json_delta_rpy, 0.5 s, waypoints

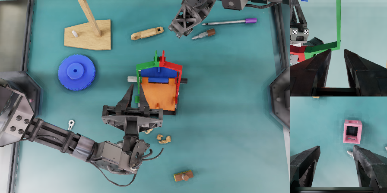R 232 -99 68, 5 18 -98, 72 -69 -9, 42. L 14 47 142, 97 -6 -24, 7 100 1, 14. Camera -156 -7 792, 22 4 -97, 0 -100 -5

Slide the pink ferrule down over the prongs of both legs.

{"right": {"position": {"x": 13.1, "y": -14.4, "z": -5.1}, "rotation": {"roll": 0.3, "pitch": -6.9, "yaw": -2.7}, "grip": 0.57}, "left": {"position": {"x": 0.2, "y": 0.0, "z": 0.0}, "rotation": {"roll": 0.0, "pitch": 0.0, "yaw": 0.1}}}
